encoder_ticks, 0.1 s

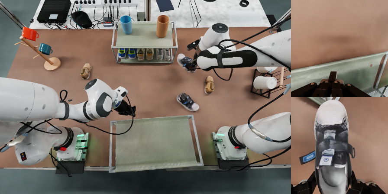R joints 24 3 1 -138 -1 145 -6, 471 -312 150, 9 2 -100, 53 -85 3, 63. L joints -67 -5 -3 -157 -77 158 -3, 133 104 122, -20 -47 -86, 11 -88 46, 0. Camera -50 18 932, 35 1 -94, -1 -100 -1
2321,2078,2058,483,2035,3698,1982,63,1283,1991,2010,262,1175,3848,2017,0

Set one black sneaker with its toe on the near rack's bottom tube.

2372,1955,2091,387,2050,3645,1792,23,1283,1991,2010,262,1175,3848,2017,0
